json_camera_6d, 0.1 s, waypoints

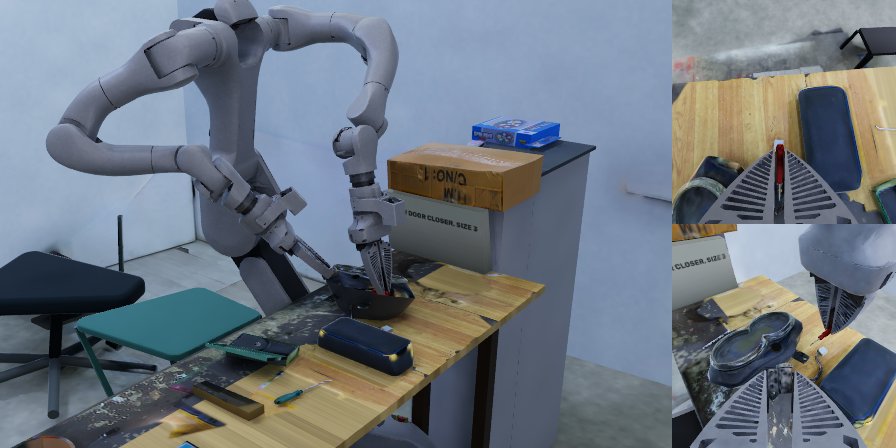R -26 106 1788, 70 61 36, 18 34 -92, 32. L 106 144 1719, 18 97 16, -70 24 -67, 9. Camera 849, 0 -94 -34
{"right": {"position": [-0.026, 0.106, 1.788], "rotation": [0.690, -0.713, -0.126, 0.180, 0.337, -0.924], "gripper": 0.032}, "left": {"position": [0.106, 0.144, 1.719], "rotation": [0.690, -0.013, -0.724, -0.700, 0.243, -0.671], "gripper": 0.009}}

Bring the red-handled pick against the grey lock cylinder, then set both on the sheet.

{"right": {"position": [-0.026, 0.105, 1.788], "rotation": [0.697, -0.707, -0.123, 0.176, 0.334, -0.926], "gripper": 0.000}, "left": {"position": [0.116, 0.149, 1.720], "rotation": [0.708, -0.010, -0.706, -0.680, 0.258, -0.686], "gripper": 0.000}}
